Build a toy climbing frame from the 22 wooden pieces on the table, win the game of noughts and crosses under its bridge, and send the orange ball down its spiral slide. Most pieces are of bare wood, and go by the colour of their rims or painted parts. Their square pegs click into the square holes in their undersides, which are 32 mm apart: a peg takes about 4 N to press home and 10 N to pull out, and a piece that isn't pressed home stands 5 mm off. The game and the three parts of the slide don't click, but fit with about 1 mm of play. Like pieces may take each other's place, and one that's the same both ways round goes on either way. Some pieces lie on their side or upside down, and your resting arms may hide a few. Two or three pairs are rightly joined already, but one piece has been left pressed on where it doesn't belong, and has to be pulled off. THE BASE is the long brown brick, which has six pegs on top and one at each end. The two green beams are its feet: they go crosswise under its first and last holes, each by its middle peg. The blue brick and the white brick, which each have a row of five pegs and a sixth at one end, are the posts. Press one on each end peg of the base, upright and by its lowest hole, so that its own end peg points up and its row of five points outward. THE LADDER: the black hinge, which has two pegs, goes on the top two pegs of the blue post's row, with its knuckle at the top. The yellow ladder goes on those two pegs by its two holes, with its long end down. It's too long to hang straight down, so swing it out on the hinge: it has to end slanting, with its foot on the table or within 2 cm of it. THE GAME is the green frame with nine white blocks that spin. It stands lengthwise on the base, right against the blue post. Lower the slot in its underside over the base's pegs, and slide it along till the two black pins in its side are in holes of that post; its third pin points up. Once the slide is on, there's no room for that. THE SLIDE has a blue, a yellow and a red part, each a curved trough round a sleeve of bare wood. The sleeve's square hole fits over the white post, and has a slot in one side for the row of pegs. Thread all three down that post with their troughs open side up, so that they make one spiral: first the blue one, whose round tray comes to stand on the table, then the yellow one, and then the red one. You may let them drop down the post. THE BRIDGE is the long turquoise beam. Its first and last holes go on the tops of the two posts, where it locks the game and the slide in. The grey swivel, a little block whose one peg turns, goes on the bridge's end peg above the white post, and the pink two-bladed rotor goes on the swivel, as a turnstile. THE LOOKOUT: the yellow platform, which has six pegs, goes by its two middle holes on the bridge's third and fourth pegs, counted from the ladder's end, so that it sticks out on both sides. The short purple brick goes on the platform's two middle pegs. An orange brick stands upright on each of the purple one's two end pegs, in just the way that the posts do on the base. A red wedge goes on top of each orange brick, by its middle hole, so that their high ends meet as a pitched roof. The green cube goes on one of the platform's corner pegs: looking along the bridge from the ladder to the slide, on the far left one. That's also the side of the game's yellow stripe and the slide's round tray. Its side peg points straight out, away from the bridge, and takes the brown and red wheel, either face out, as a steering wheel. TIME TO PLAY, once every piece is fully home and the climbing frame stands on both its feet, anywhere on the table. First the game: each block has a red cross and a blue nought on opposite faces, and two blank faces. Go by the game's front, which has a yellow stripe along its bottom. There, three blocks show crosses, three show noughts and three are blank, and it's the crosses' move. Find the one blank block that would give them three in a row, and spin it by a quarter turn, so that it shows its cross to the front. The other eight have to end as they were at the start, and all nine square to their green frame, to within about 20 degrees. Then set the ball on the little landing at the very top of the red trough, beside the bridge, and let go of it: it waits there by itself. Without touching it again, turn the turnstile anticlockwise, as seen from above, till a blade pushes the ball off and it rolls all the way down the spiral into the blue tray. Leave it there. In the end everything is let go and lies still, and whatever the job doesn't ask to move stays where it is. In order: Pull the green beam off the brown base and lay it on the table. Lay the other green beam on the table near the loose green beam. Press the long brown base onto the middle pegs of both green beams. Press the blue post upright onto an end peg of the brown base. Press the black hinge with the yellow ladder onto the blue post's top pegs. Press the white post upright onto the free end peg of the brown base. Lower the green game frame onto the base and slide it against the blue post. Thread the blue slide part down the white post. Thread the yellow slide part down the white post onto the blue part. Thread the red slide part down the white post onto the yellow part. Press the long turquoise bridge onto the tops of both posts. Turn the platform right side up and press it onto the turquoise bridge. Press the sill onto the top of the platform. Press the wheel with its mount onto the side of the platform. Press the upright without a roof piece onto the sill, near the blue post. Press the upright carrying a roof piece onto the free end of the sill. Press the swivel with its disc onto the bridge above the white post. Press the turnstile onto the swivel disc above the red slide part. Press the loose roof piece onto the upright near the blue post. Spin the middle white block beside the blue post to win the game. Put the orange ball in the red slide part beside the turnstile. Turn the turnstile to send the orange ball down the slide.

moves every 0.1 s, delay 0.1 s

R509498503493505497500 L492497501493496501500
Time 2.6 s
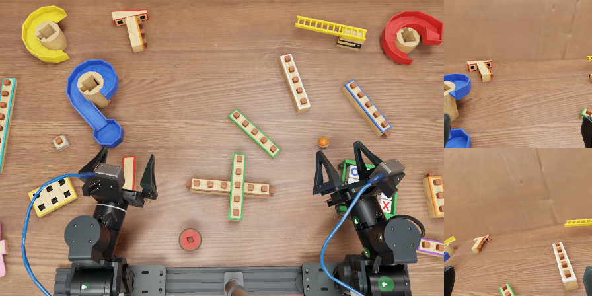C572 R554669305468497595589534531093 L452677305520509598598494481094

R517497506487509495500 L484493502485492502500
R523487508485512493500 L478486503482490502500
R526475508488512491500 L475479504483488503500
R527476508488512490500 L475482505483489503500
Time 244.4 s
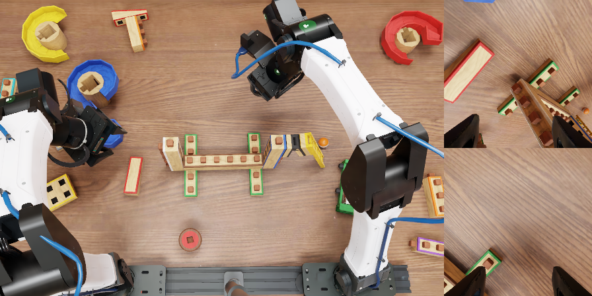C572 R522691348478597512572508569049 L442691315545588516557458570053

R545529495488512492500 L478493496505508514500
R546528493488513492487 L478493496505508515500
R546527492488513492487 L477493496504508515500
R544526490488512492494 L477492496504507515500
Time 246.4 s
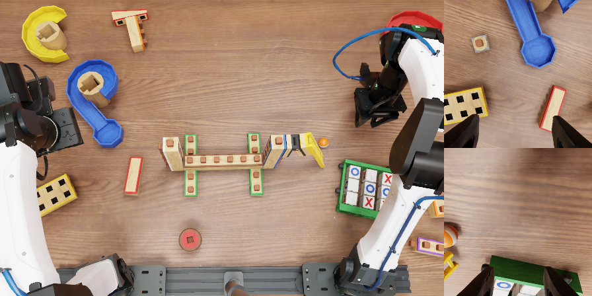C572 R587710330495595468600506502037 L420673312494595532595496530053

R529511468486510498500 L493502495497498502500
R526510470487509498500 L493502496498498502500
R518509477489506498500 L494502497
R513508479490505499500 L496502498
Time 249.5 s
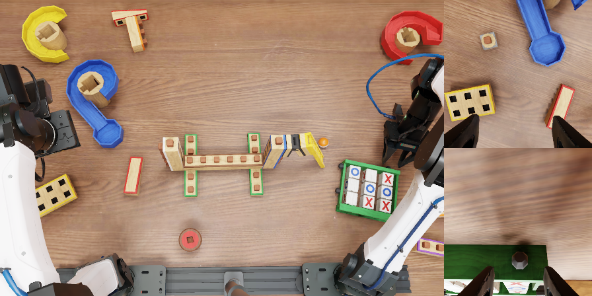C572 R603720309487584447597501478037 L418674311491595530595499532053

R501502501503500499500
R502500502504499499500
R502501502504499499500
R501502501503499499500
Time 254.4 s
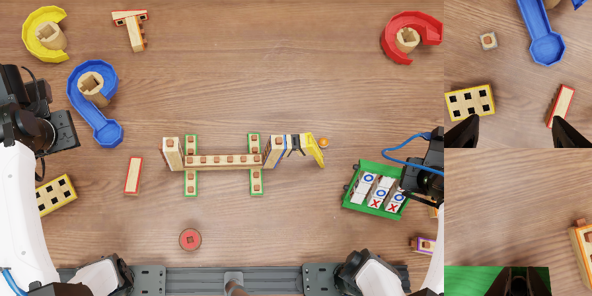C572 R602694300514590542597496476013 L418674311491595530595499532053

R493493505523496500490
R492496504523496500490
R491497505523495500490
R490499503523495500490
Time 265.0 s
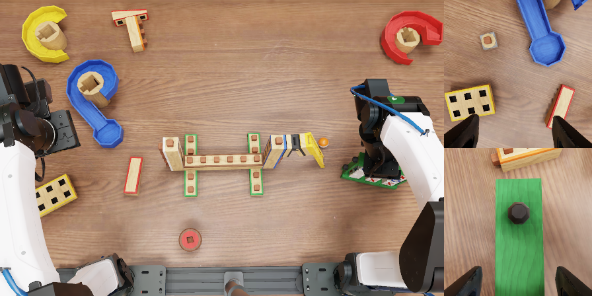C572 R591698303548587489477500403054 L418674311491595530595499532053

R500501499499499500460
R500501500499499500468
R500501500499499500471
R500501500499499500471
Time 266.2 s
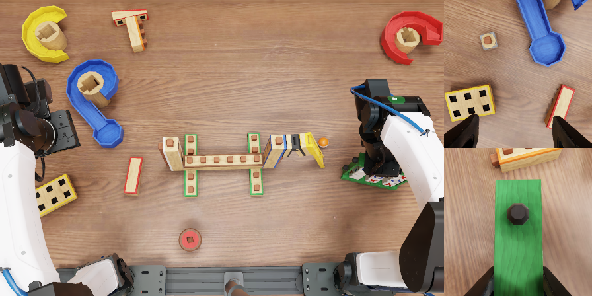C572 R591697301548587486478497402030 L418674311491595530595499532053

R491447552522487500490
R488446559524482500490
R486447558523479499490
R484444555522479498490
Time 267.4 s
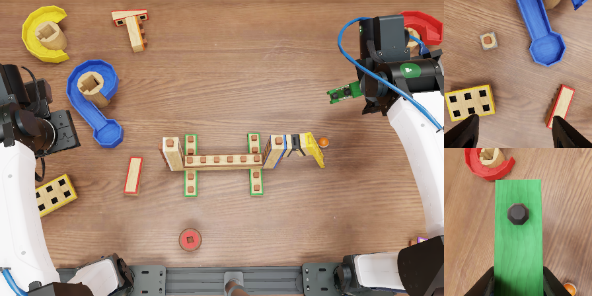C572 R578666340539580546535533413030 L418674311491595530595499532053

R464464528507473496490
R462468523506472496490
R461469521506472497490
R460472518506472497490
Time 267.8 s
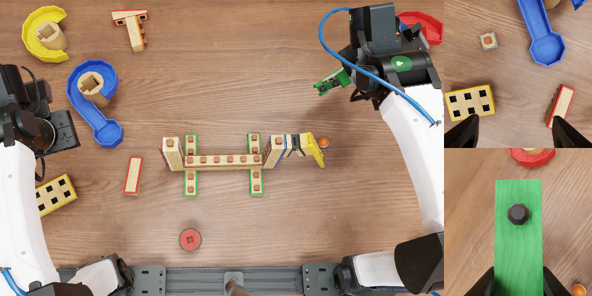C572 R568662347529578555559530425030 L418674311491595530595499532053

R460473517506472497490
R458475515505472498490
R458476514505472498490
R457475514506471498490
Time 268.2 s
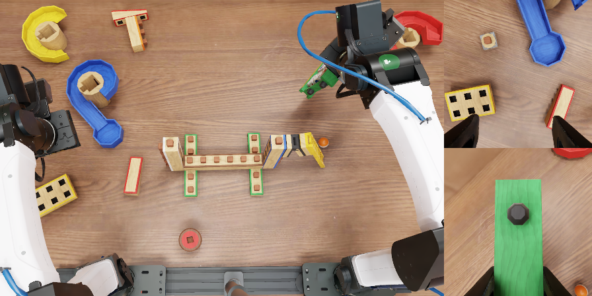C572 R559663350518579558578525443030 L418674311491595530595499532053

R457475512506471498490
R456474511507471499490
R455474510507471499490
R455473509508471499490
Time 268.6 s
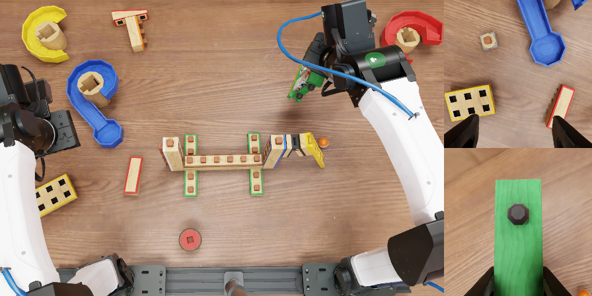C572 R549665352505580559592520465030 L418674311491595530595499532053

R454473508508471499490
R455472506509471499490
R454472506509471500490
R454471504510471500490
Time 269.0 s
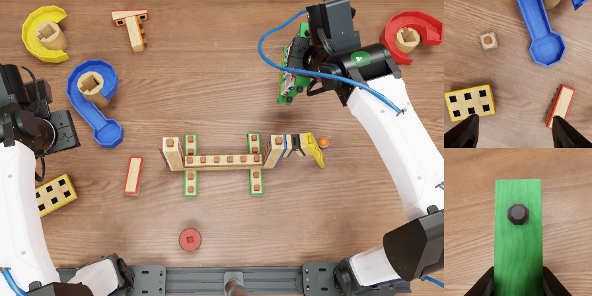C572 R538666353493581558599515491030 L418674311491595530595499532053

R453471503510471501490
R453471502510470501490
R453470501511470501490
R453470500512470501490
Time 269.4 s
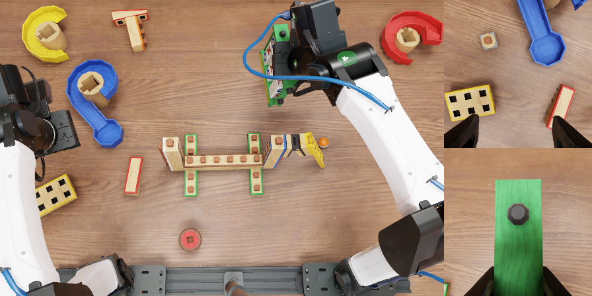C572 R528667353482581556598510518030 L418674311491595530595499532053

R453469498512470502490
R453469497512470502490
R453469496512470503490
R453469494513470503490
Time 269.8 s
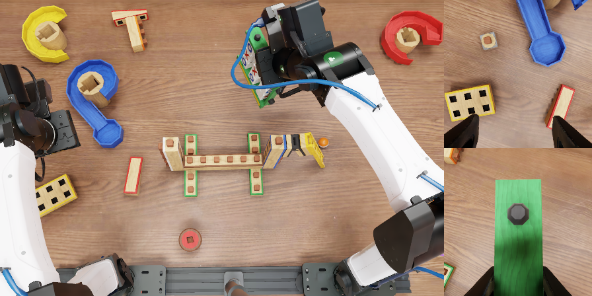C572 R518668351470580552590505544030 L418674311491595530595499532053

R454469492513470503490
R455470488512470503490
R457471486511470503490
R460477480509470502490
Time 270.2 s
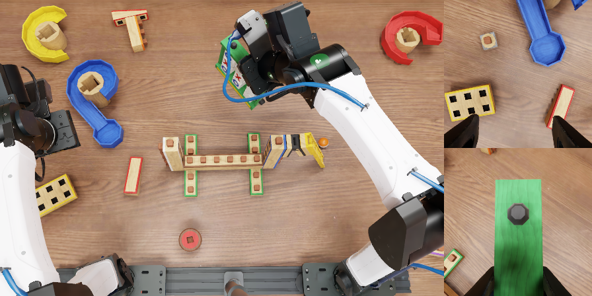C572 R510668349461579547577500564030 L418674311491595530595499532053

R463483475507470502490
R467485469506469501490
R469488467505469501490
R474485461505469501490
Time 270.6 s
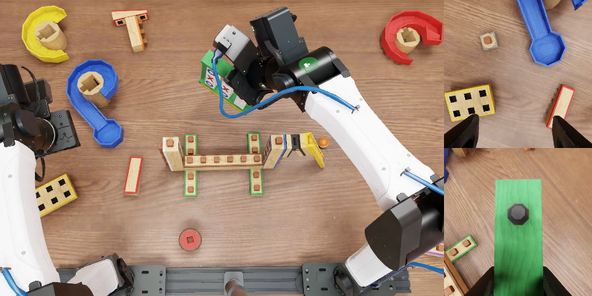C572 R502670342453580536554494584030 L418674311491595530595499532053

R477482457505470502490
R484485452502471502490
R489484449501473502490
R490478460502479504490
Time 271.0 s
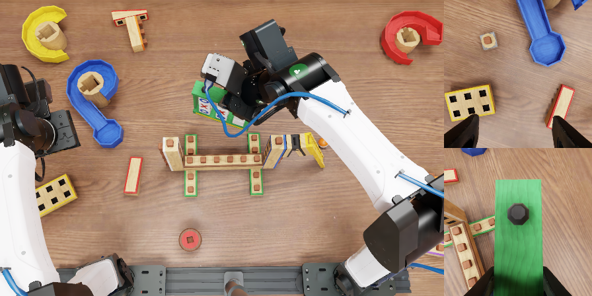C572 R499675330451585520530495595030 L418674311491595530595499532053

R492477460502479505490
R494479459501480504490
R495481461500482505490
R494481467500484506490
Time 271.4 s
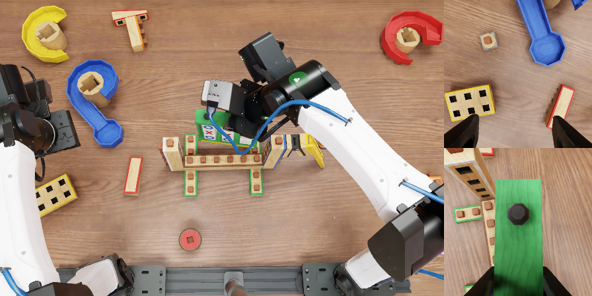C572 R501678319454589507512498599030 L418674311491595530595499532053

R495483471500485506490
R495483473499487506490
R492485481501491507490
R492487487501495507490
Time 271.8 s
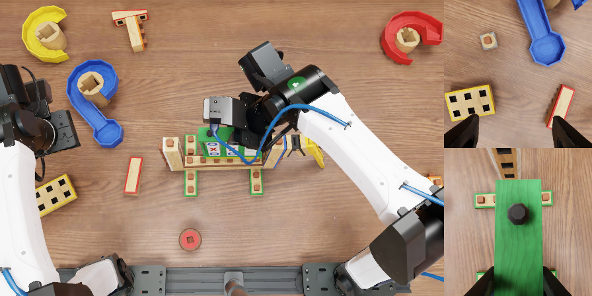C572 R502680313456590499500501600030 L418674311491595530595499532053

R492488491502497507490
R492488494502498507490
R492488495502498507490
R493488495502499507490
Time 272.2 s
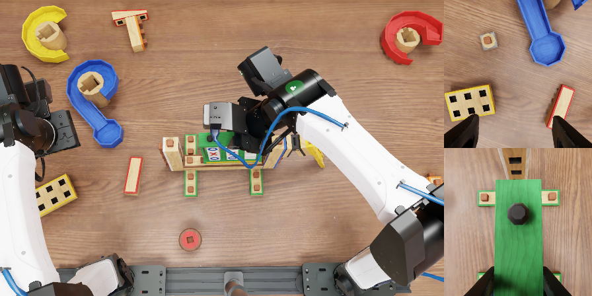C572 R502682312456590497498502600030 L418674311491595530595499532053

R493489496502499507490
R493488497502499506490
R492484497502499506490
R492482497502499506490
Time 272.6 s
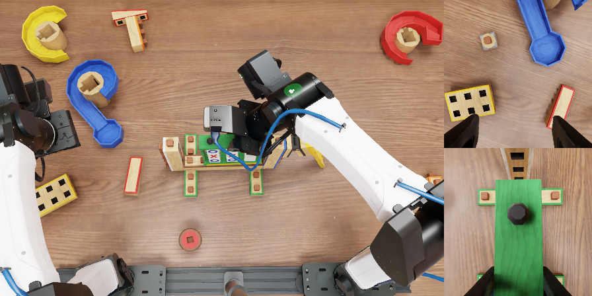C572 R502684311456590497498503600030 L418674311491595530595499532053

R492482497502499506490
R492482497502499507490
R492482497502499506490
R493483497502499506490
R493484498502500506490
R493487498502500505490
R495492499501500503490
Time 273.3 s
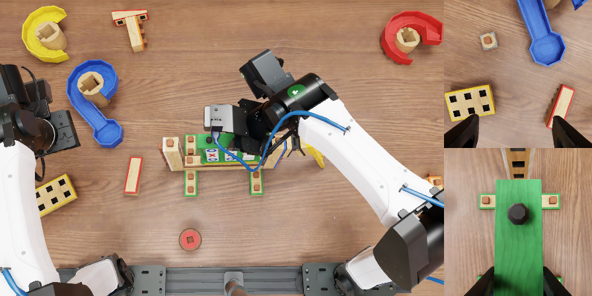C572 R502682311453588498497500600030 L418674311491595530595499532053

R497497499
hold
hold
hold
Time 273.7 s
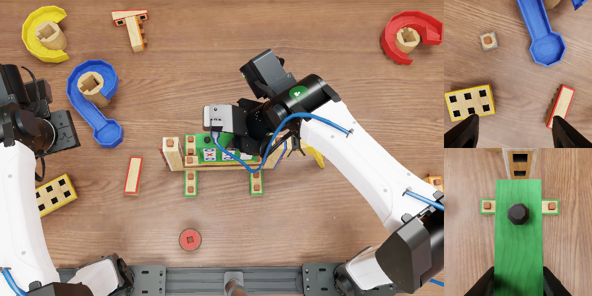C572 R501680311451587498497500600030 L418674311491595530595499532053

hold
hold
hold
R501502501
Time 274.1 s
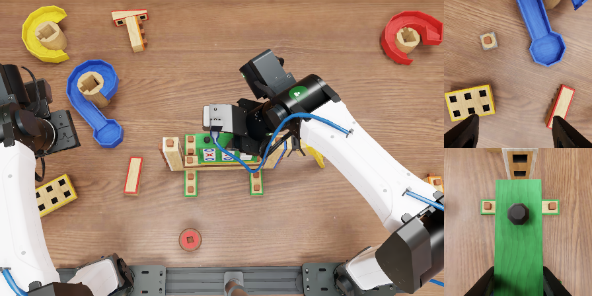C572 R501680311451587498497500600030 L418674311491595530595499532053

R503505500
R504507500
R506509499500500500490
R507510497
R507510495
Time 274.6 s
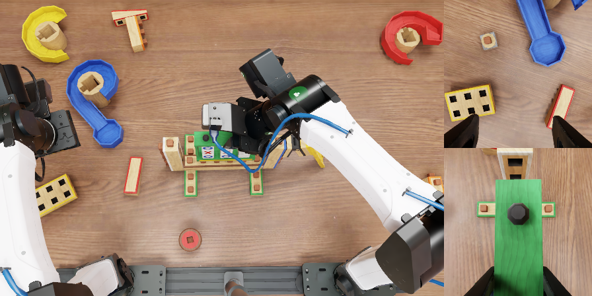C572 R500680311450587500497499600030 L418674311491595530595499532053

R506507495
R506506496
R506506496
R505506496
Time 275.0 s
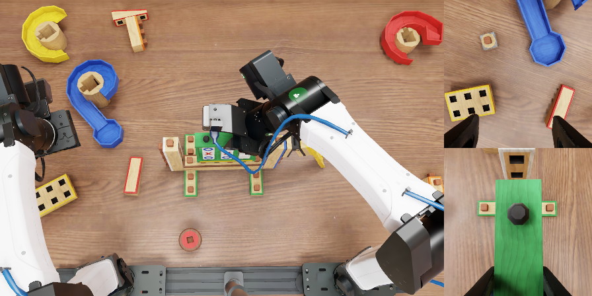C572 R500681311451587500497499600030 L418674311491595530595499532053

R505506497
R503503499
R503502500
hold
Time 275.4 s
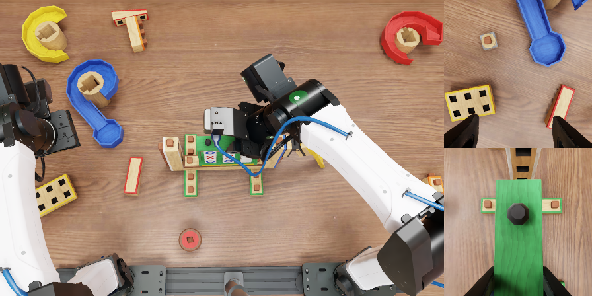C572 R501682310451587498497500600030 L418674311491595530595499532053

hold
hold
hold
hold
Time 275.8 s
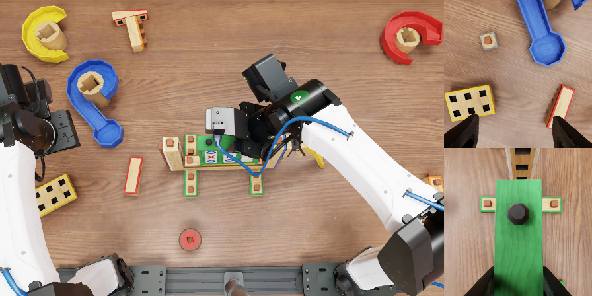C572 R502683310451587499497500600030 L418674311491595530595499532053

R501500501
R501501502
R501501502
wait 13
R499501501
R499502501
R499502501
R499502500
R499503500
R499503500
R500503499
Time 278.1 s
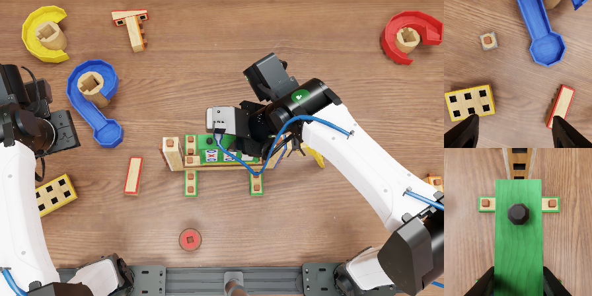C572 R502683311451587499497499600030 L418674311491595530595499532053

R500503499
R500505499
R500509498
R501511497
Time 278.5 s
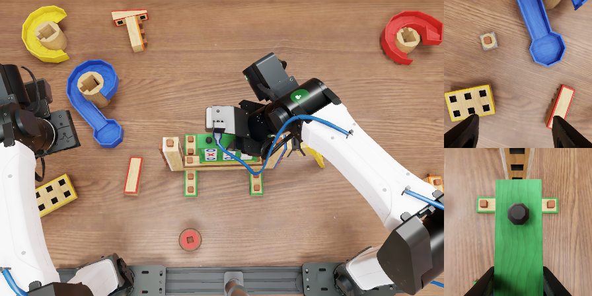C572 R501683311450587500497499600030 L418674311491595530595499532053

R502512497
R502512497
R503511496
R503511496
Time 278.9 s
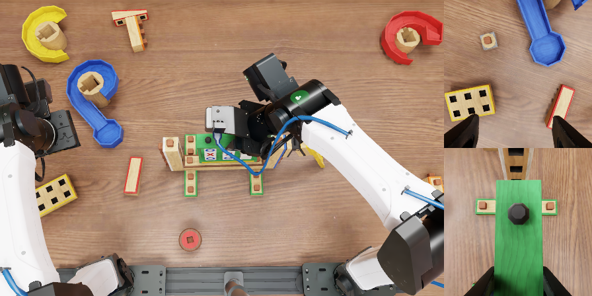C572 R501683311449586500497498600030 L418674311491595530595499532053

R503511496
R503511496
R503511497
R503511496
R503511496
R502499496500500499490
R501487496501500501490
R502486495
R502484494500500500490
R502487495500500499490
R500489499
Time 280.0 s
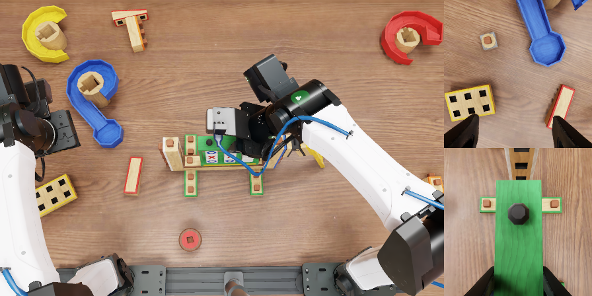C572 R502683310450587498497501600030 L418674311491595530595499532053

R499490500
R499490500
R499490501
R500490501
R500490501
R500490501
R500490502
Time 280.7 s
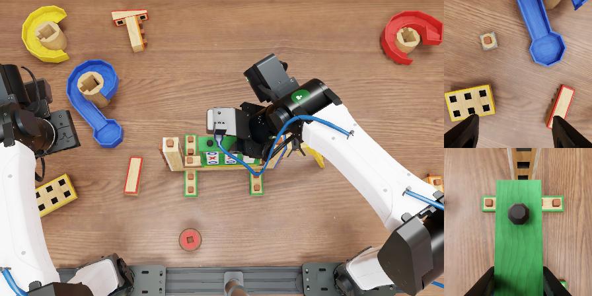C572 R502683310451587497497501600030 L418674311491595530595499532053

R500491502
R500494501
R500497501
hold
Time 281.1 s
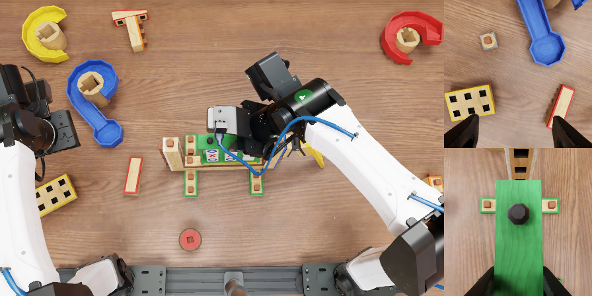C572 R502681310450587499497499600030 L418674311491595530595499532053

hold
R500504500
R500507500
R500508499
R500508499
R501508498
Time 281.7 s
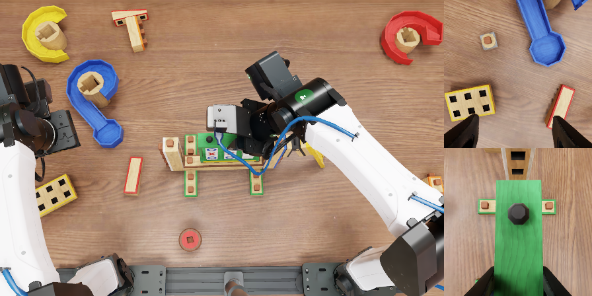C572 R502680311450586501497498600030 L418674311491595530595499532053

R501508497
R501508497
R501508497
R502508497
R502508497
R501506497
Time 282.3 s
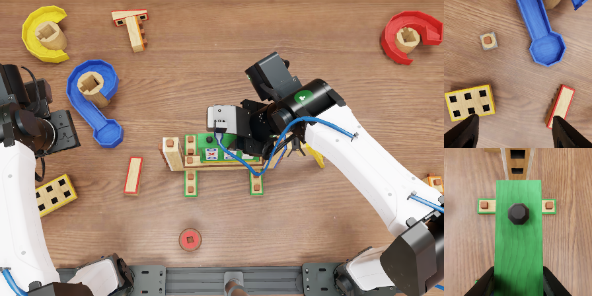C572 R502681311450586500498498600030 L418674311491595530595499532053

R500503499
hold
hold
hold
R500501499
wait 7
R500501500
hold
R500501500
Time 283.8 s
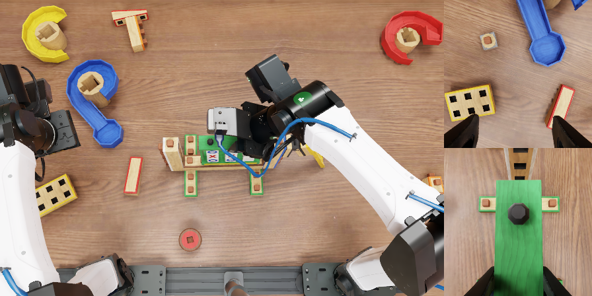C572 R502683310450587500498499600030 L418674311491595530595499532053

R499501500
hold
R500502500
hold
hold
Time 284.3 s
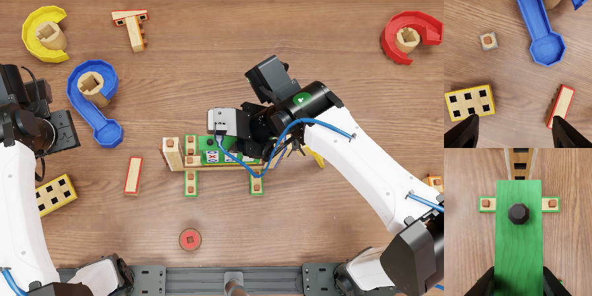C572 R502683310450587500497499600030 L418674311491595530595499532053

R500501500
R500502500
R500505500
R500507500
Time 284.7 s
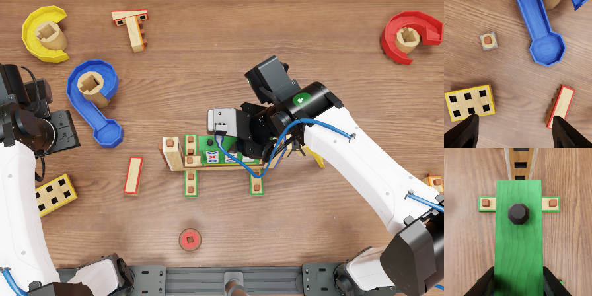C572 R502683310450587500497499600030 L418674311491595530595499532053

R500508500
R500508500
R500505500
R500503500
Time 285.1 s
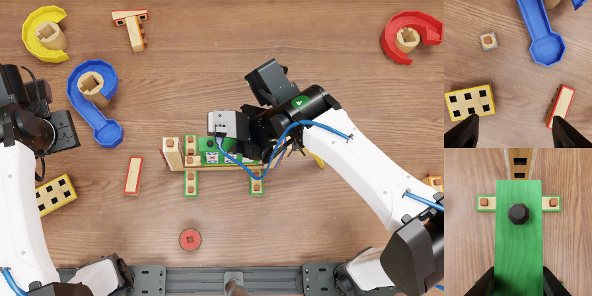C572 R502685310450587500497498600030 L418674311491595530595499532053

R500502500
R500502500
R500502500
R500502500
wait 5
R503501500
R506501501
R506501501
R508501500
R511501500
R510500500499500499490
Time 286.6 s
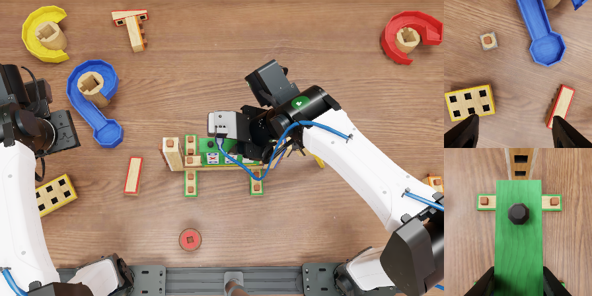C572 R503686310450587500497499600030 L418674311491595530595499532053

R511499500
R513499500
R512499501
R510499500
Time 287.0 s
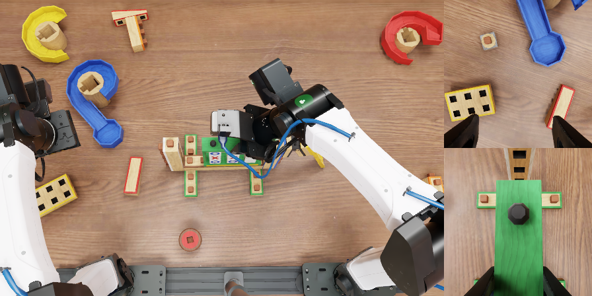C572 R504686311450586499498500600030 L418674311491595530595499532053

R509499499
R509499499
R509499499
R508499499
R507498500
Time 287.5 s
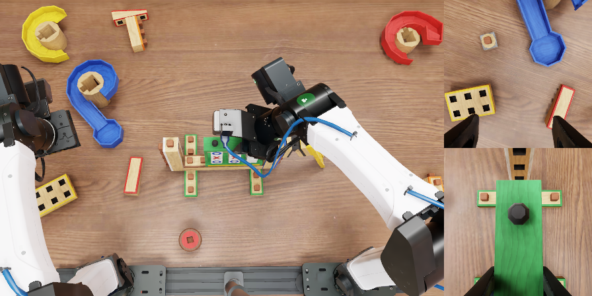C572 R505686311450586499498500600030 L418674311491595530595499532053

R505498500
R503498501
R502498501
R502498501
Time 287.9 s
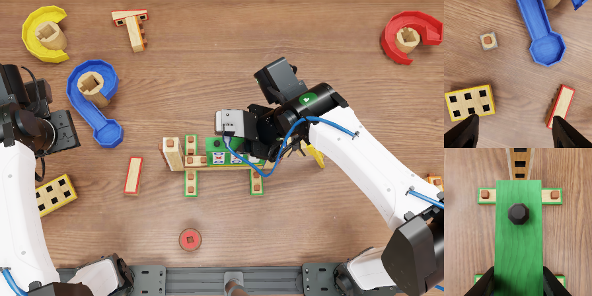C572 R506686311450586498497500600030 L418674311491595530595499532053

R502499501
R502499501
R501499501
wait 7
R500499500500500500523
R500499500500500500523
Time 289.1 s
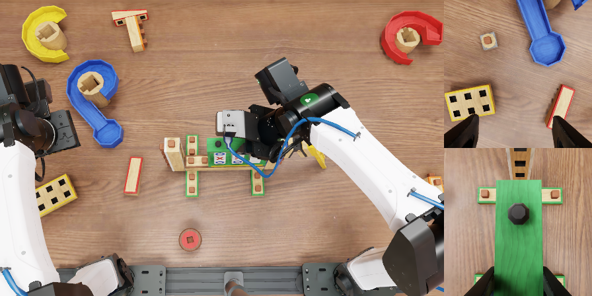C572 R507686310451587499497500600031 L418674311491595530595499532053

R499499501500500501519
R497501500
R496503500
R496503500
